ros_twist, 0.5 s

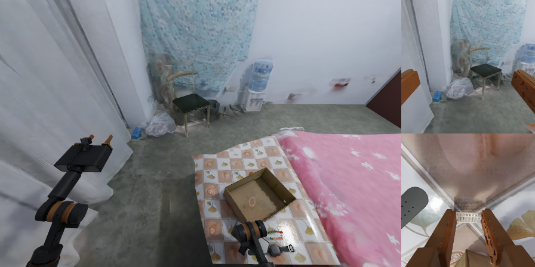R 338 -212 24, -1 0 -100, 59 81 -1, 19. L 629 420 462, 100 -1 1, -1 -100 0, 72. Base. Camera 228 -1 875, 72 0 -69, 0 -100 0

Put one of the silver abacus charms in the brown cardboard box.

right_twist: {linear: {x: 0.002, y: 0.002, z: 0.052}, angular: {x: 0.00, y: 0.00, z: 0.00}}
right_gripper: {position: 0.016}
left_twist: {linear: {x: 0.000, y: 0.000, z: 0.000}, angular: {x: 0.00, y: 0.00, z: 0.00}}
left_gripper: {position: 0.072}
cmd_vel: {linear: {x: 0.000, y: 0.000}, angular: {z: 0.000}}
